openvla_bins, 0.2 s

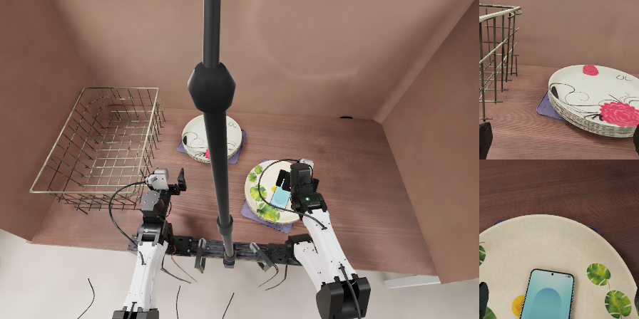R 221 71 897, 16 -24 96, 96 28 -9, 96. L -274 45 890, 4 -79 61, 100 1 -5, 97. Camera 964, 2 -54 -84

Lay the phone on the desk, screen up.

123 133 133 101 123 134 254 128 128 128 128 128 128 255
